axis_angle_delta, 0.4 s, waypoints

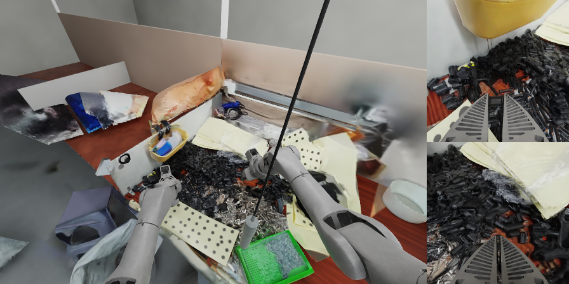R 635 -144 80, 46 18 -87, 35 -94 -1, 5. L 596 245 64, 64 20 -75, 30 -95 0, 29. Base. Camera 61 27 826, 75 -1 -66, 0 -100 1

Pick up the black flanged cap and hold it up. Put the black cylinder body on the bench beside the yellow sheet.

right position: -5.3 6.1 4.7; rotation: 0.01 0.02 1.00 19.5; gripper: 0.0
left position: -3.9 11.4 0.6; rotation: -0.01 0.08 -1.00 4.7; gripper: 1.8
base: 0.0 0.0 0.0
